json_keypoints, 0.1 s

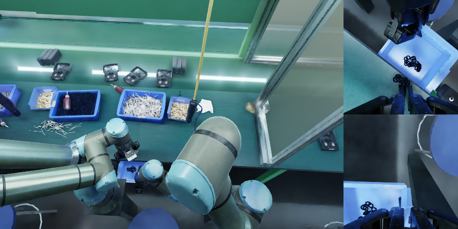R 83 181 -57, 3 34 -94, -100 0 -3, 7. L 197 225 15, -1 0 -100, -60 80 1, 6. Camera -140 8 1002, 51 1 -86, 5 -100 1
{"right": {"points": [79.6, 140.2, 55.4, 96.7, 181.2, -56.9, 69.5, 181.1, -57.7]}, "left": {"points": [197.6, 224.4, 135.0, 188.6, 235.1, 15.1, 204.5, 214.1, 14.9]}}

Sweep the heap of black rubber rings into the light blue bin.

{"right": {"points": [79.5, 139.9, 55.3, 93.0, 181.1, -57.1, 73.0, 181.0, -57.7]}, "left": {"points": [187.1, 216.3, 134.8, 177.7, 227.3, 14.9, 193.8, 206.0, 14.7]}}
